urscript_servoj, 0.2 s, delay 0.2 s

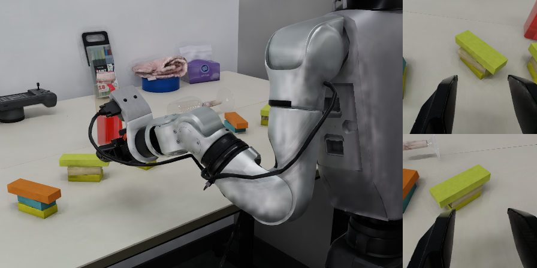R joints -9 -9 -19 -36 10 59 -1, 316 -248 78, 90 -18 -39, -19 -98 1, 43. L joints -1 16 25 -36 -24 53 -1, 298 260 85, 93 9 -36, 13 -99 8, 43. Camera -393 630 386, 73 -60 -34, -63 -77 0
servoj([-0.1494, -0.1529, -0.3335, -0.6284, 0.1713, 1.0318, -0.0168]) # right
rq_move(121) # right
servoj([-0.0200, 0.2862, 0.4276, -0.6365, -0.4160, 0.9246, -0.0237]) # left
rq_move(122) # left

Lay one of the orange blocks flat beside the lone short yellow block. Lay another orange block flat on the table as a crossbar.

servoj([-0.4781, -0.2898, -0.6582, -0.4132, 0.1806, 1.4489, -0.1234]) # right
servoj([-0.3275, 0.5599, 0.6161, -0.2786, -0.4560, 1.2920, 0.0279]) # left
rq_move(123) # left
